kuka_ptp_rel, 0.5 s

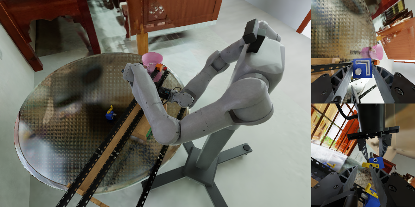R joints -59 -69 4 -85 17 6 -72, 483 10 192, 99 7 15, -2 -86 51, 28. L joints 37 -61 -36 -82 -135 38 49, 536 -18 221, 33 -61 -72, 2 -76 65, 42. Camera 120 640 940, 26 -56 -78, -91 -42 0

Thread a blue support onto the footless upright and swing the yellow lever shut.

R: PTP_REL {A1 -1.28, A2 -0.88, A3 3.23, A4 1.42, A5 -1.85, A6 0.08, A7 2.68}
R: GRIP(27.5)
L: GRIP(0.0)
